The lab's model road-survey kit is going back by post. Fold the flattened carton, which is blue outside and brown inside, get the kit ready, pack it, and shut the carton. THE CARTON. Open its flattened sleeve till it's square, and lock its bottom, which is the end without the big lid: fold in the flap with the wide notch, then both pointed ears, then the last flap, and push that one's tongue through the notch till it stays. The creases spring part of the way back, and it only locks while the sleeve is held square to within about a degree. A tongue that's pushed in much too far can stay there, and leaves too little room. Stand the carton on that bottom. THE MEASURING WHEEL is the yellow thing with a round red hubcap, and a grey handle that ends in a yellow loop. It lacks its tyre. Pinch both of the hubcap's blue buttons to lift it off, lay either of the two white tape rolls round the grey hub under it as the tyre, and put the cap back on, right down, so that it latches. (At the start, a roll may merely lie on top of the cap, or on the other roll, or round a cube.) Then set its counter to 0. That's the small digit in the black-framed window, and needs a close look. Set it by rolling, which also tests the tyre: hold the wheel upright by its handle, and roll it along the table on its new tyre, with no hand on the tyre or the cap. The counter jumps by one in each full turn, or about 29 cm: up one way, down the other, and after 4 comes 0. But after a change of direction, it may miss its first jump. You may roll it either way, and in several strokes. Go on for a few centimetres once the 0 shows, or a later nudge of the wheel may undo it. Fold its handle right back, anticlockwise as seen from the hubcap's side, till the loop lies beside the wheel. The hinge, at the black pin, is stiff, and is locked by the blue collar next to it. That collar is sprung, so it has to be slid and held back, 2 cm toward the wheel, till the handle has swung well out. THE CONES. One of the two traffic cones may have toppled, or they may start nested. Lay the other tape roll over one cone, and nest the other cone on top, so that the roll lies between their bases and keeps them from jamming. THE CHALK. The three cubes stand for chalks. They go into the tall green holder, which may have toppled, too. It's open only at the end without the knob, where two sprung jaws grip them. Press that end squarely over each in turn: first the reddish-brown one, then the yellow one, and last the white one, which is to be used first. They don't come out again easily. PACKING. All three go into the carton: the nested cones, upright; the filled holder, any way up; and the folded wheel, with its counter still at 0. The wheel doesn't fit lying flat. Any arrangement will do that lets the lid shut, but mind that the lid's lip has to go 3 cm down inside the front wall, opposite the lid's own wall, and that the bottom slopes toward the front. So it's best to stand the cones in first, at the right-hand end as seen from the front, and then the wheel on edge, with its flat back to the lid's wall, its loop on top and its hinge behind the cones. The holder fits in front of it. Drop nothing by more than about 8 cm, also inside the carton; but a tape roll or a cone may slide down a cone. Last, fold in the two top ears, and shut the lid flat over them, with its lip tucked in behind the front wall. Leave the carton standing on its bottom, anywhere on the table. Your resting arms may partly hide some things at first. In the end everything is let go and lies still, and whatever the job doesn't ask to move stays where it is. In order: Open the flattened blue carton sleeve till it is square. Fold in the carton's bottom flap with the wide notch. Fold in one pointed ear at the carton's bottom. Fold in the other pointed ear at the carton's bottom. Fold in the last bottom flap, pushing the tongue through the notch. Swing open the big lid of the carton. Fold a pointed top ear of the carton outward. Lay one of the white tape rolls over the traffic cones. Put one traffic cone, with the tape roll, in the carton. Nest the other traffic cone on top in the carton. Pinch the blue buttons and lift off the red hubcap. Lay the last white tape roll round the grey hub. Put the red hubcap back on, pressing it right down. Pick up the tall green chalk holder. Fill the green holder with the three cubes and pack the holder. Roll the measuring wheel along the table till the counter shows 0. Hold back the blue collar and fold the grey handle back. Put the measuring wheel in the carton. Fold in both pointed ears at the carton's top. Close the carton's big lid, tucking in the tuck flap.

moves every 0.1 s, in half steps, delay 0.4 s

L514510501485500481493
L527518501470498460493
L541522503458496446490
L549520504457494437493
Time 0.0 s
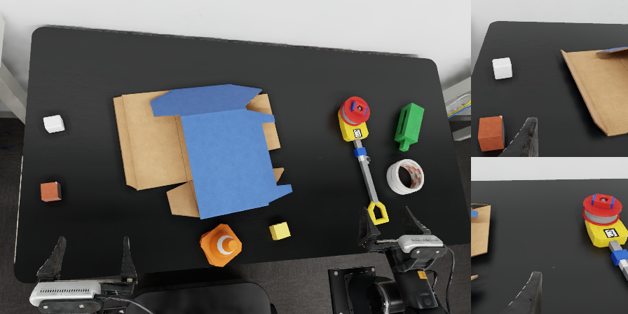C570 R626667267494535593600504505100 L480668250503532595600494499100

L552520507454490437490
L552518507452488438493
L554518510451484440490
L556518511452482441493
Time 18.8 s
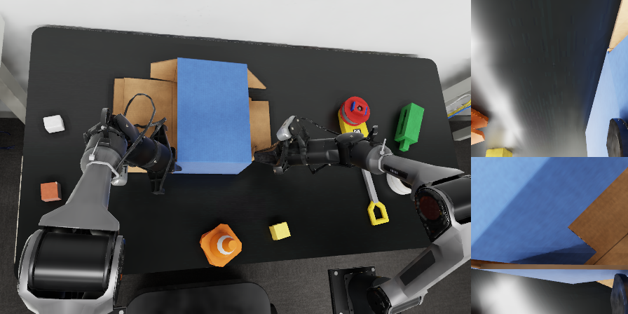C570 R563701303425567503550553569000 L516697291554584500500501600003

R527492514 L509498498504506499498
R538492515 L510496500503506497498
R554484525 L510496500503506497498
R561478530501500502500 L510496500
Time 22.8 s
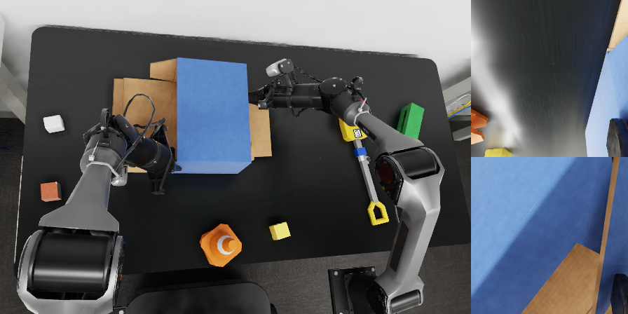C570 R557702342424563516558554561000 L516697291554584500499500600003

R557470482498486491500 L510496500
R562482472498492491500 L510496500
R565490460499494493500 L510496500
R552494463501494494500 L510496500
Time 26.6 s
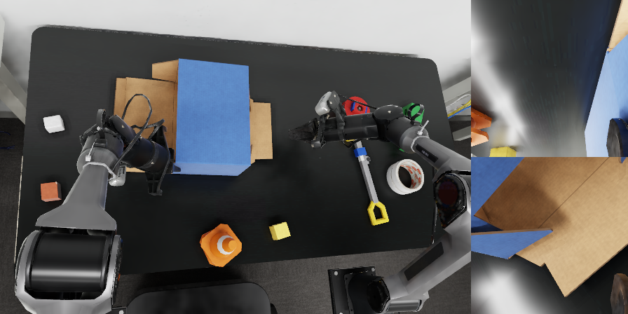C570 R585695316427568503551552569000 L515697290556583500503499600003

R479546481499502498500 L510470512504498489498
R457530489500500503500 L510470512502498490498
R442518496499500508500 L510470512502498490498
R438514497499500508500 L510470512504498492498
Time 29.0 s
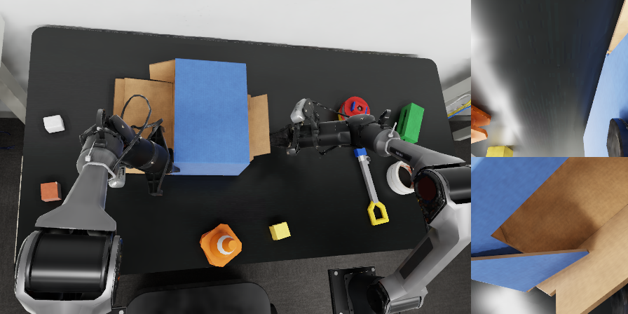C570 R568699313420560501542555572000 L515697290554584499499502600003

R477488491498494507500 L515496506506506501498
R477488491498494507500 L515496506506506501498
R476488489498494507500 L515496506506506501498
R476488489498494507500 L515496506506506501498
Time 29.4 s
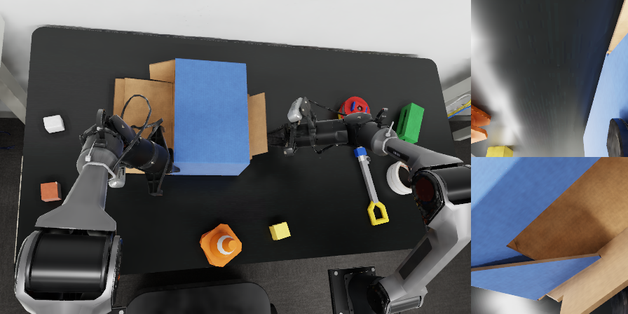C570 R567698313419559500541556572000 L515697290554584499499502600003

R476488489498494507500 L515498506506506501498
R477488491498494507500 L515496506506506501498
R476488489498494507500 L517496505506506501498
R480490491497494505500 L517496505506506501498
R482490491497494505500 L517496505506506501498
R484490490497494505500 L517496505504506499498
R484492490498494504500 L517496505504506499498
R485492491498494504500 L517496505506506501498
R485492491498494504500 L515496506506506501498
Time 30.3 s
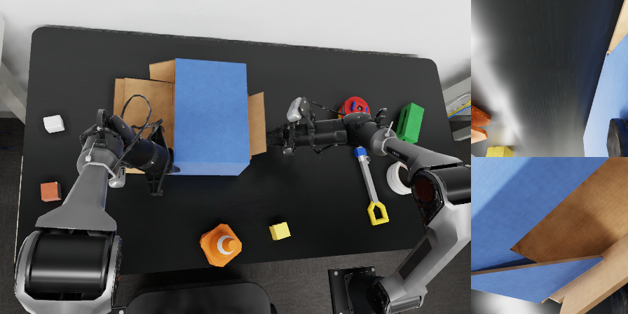C570 R566698313419559499540556572000 L515697290554584499499502600003

R485492491498494504500 L515496506506506501498
R485492491498494504500 L517496505504506499498
R485492491498494504500 L515496506506506501498
R488494492498496504500 L515498506506506501498
R492496491 L515498506506506501498
R494498492 L515496506506506501498
R494498492 L515496506506506501498
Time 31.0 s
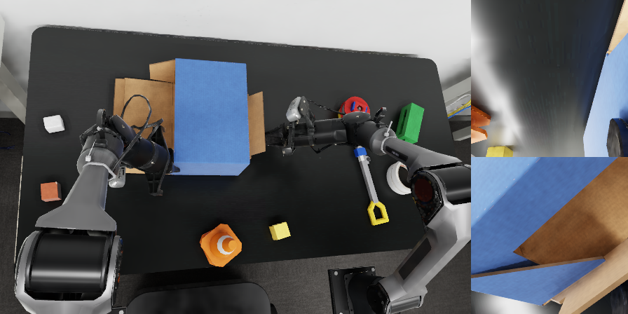C570 R565697313419558499539557573000 L515697290554584499499502600003

R494498492 L515496506504506499498
R495498494 L515496506506506501498
R496498493 L515498506506506501498
R495498494 L515498506506506501498
R495498494 L515496506506506501498
R495498494 L515496506504506499498
R495498494 L517496505504506499498
R495498494 L515496506506506501498
R487496490 L515498503508506501498
R478494489498496504500 L515498503511504501498
R471492490 L517498502510506500498
R471492493 L514498501507506499498
R472494494500500503500 L515498503506504498498
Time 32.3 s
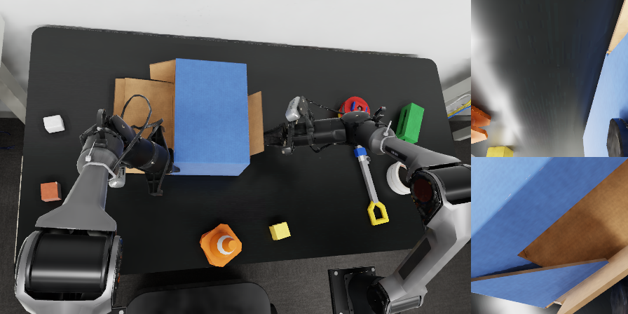C570 R565697313418557498538557573000 L515697290554584499499501600003

R473494496 L515498503504504499498
R475496497500500503500 L515498503504504499498
R474496500 L515496503
R474498500 L515498503
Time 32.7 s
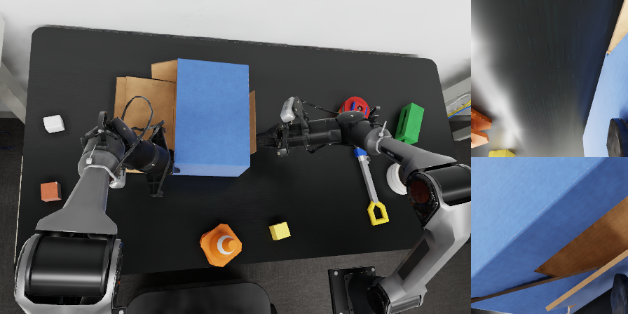C570 R560695311417555496535559573000 L515697290554584501500499600003

R475500497 L515498503
R471500496 L515496503504504499498
R464500491 L515498503506506498498
R457500486 L515498503507508499498
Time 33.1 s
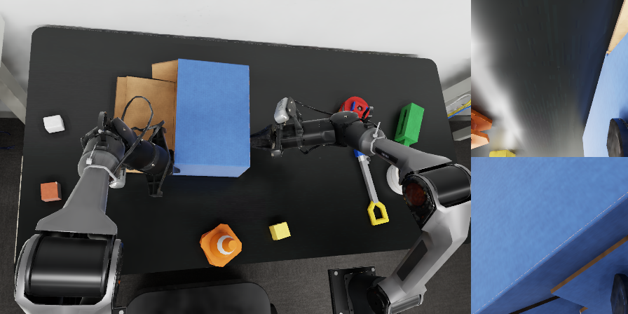C570 R556694310416553495533560573000 L515697290554584501500499600003

R454500481 L518498503507508499498
R450498474501494502500 L520496502509510498498
R446498469501492502500 L524498501509512498498
R444498466501490502500 L524498501509514498498
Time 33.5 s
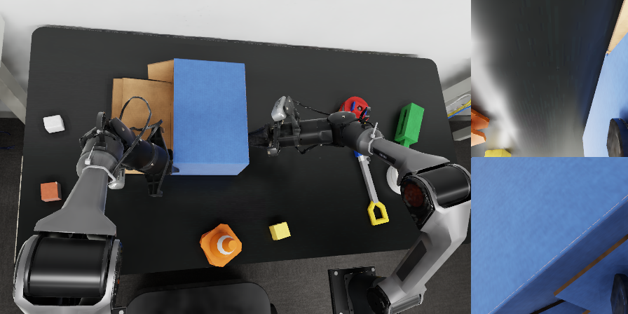C570 R554694311416554498536560572000 L514697290553585502497500600003

R443498462500488500500 L527496501509514498498
R440498458498488501500 L530496502509514498498
R440496458500488503500 L528498503509514498498
R455500470498494501500 L528498503509514498498
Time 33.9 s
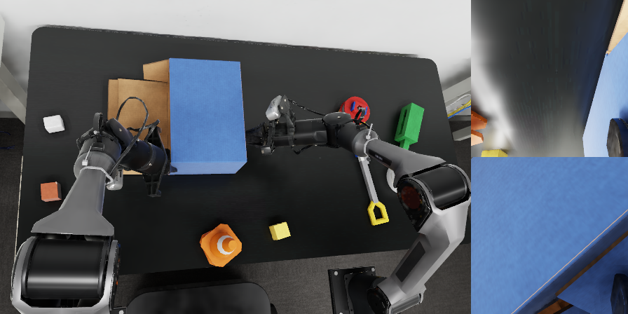C570 R551694312416554500538559571000 L513697290553585502495500600003

R458500477 L528496503507512496498
R464500478 L528498503507512496498
R468500480500494500500 L530498502509512498498
R469500478502492499500 L530498502509514498498
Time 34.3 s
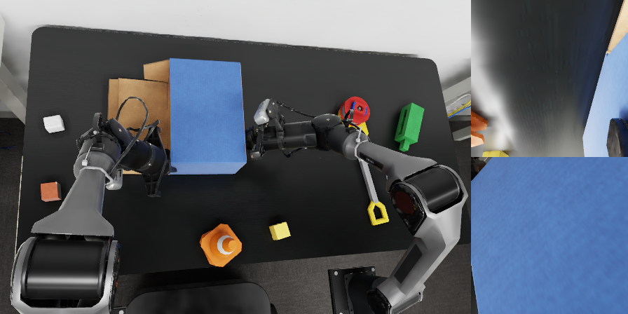C570 R544694308416554497536559572000 L513697290553585502496500600003

R471500477502492499500 L531498500507514496498
R486502483502492499500 L531496500506514498498
R503502487502492499500 L531496500506514498498
R518502493502492499500 L533498502509514498498
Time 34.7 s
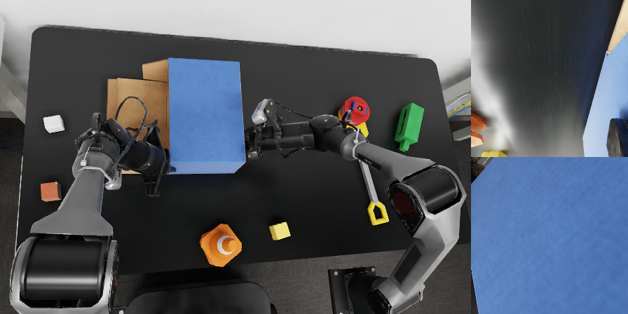C570 R543694308416554498537560571000 L513697290553585503496500600003

R532502497502492499500 L533498502507514496498
R543502506502494499500 L530498502506512498498
R553504514 L528498503506510498498
R545506517 L525498503505508496498
R547510523505502496500 L524498504503506497498
R549512525505504493500 L523498502503506497498
R550514526506506492500 L523498502503506497498
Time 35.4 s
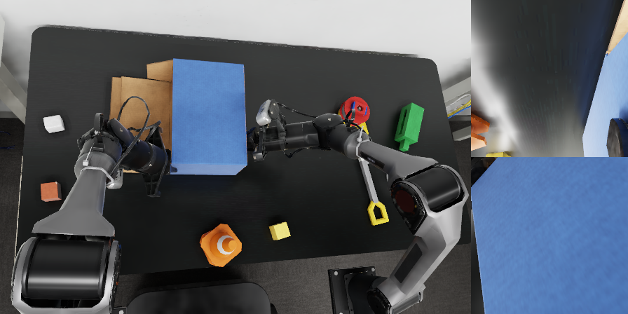C570 R547693307415552493532562572000 L514697290553585502499498600003

R543516524505506491500 L523498502503506497498
R542516525505506491500 L523498502503506497498
R543516527505508491500 L523498502503506497498
R544518529505508491500 L523498502503506497498
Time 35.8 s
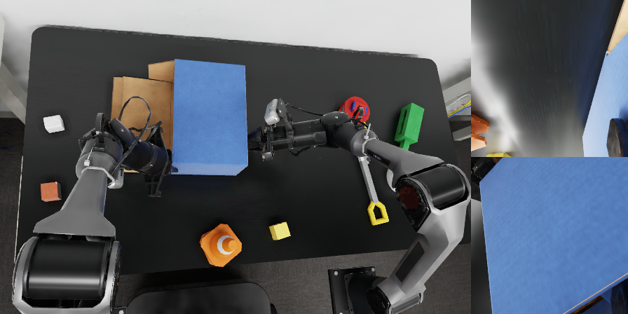C570 R550692307414550491529562573000 L514697290553585502499498600003

R545518530505508491500 L523498502503506497498
R545518530505508491500 L523498502503506497498
R544518529507508489500 L521498504503504497498
R538518528507508489500 L515498503
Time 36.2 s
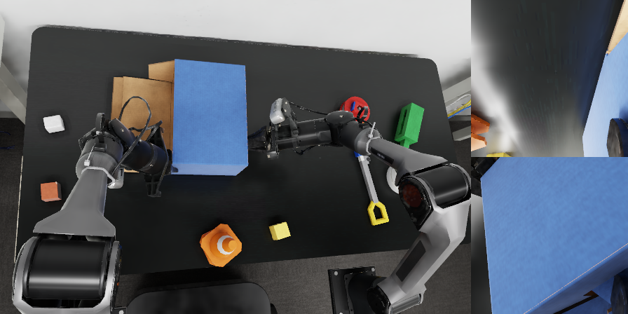C570 R552692307414550491528563573000 L514697290553585502499498600003

R533518527507508489500 L511498504
R532518526507508489500 L511498504
R532518526507508489500 L511498504
R532518526505508491500 L511498504
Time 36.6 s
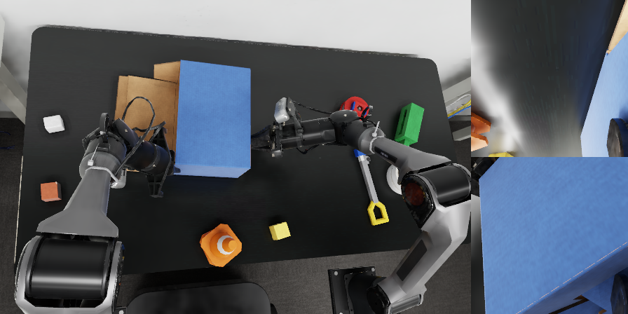C570 R554692308414549490528563572000 L515697290553585502501497600003

R532518526505508491500 L511498504
R530518527507508489500 L511498504
R530518527507510489500 L509498505
R530518527507510489500 L509498505
R530518527507510489500 L511498504
R530520527507510489500 L511498504
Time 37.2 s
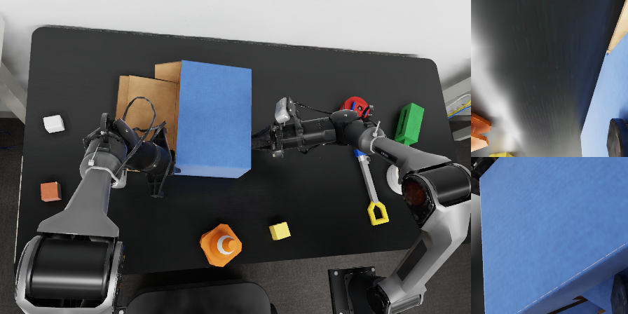C570 R555692308414549490528563573000 L515697290553585502501497600003

R530520527507510489500 L509498505
R527518524505508491500 L509498505
R525516521505508491500 L509498505
R524516519504506492500 L511498504
R524516519504506492500 L509498505
R524516519504506492500 L511498504
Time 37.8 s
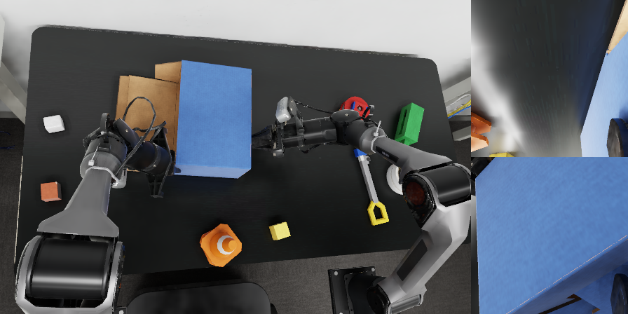C570 R555692309414550491529562573000 L515697290553585502501497600003

R522516521504508492500 L509498505
R521514519504508492500 L509498505
R517514517504506492500 L509498505
R514512514505506493500 L509498505
R514512514503504495500 L509498505
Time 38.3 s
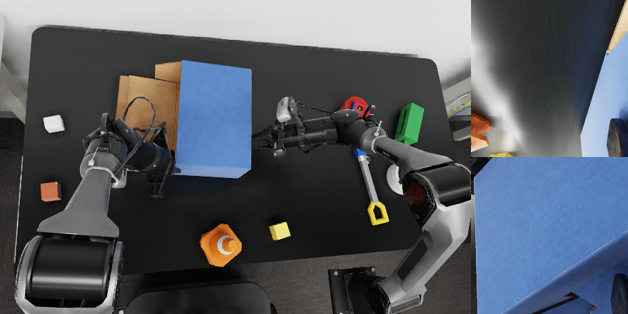C570 R556692309414550491529562573000 L515697290553585502501497600003

R514512514503504495500 L511498504
R514510514503506495500 L509498505
R513510513503506495500 L509498505
R513512513503504495500 L509498505
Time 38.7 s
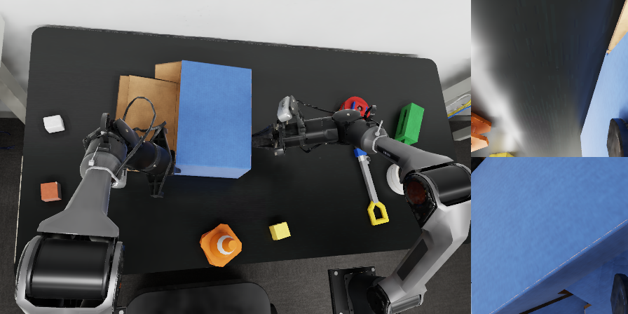C570 R557693309414551492530561573000 L515697290553585502501497600003

R513512513503504495500 L509498505
R513510513502506493500 L509498505
R513510513502506493500 L509498505
R513510513502506493500 L509498505
R513510513503504495500 L509498505
R513510513502504496500 L509498505
R512508511502504496500 L509498505
R510508510 L509498505
R509508508 L509498505
R509508508 L509498505
R509508508 L509498505
R509508508 L509498505
